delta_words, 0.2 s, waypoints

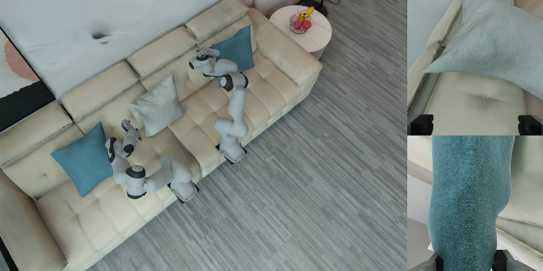R 86 2037 1829, 65 10 75, -72 41 57, 35. L -536 2089 1115, -9 47 88, 52 78 -36, 78. Camera 2792, 0 90 44, 100 0 0

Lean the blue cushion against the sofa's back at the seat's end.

R left 4 tipaway 0 open 39 L right 0
